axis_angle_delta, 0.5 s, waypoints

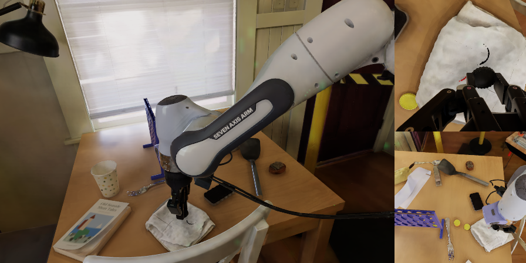R 720 102 65, 1 2 -100, -22 98 2, 30. Camera 418 521 595, 43 -77 -47, -89 -45 -7

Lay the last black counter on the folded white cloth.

position: -0.6 3.0 0.0; rotation: -0.23 0.09 0.97 7.7; gripper: 0.0
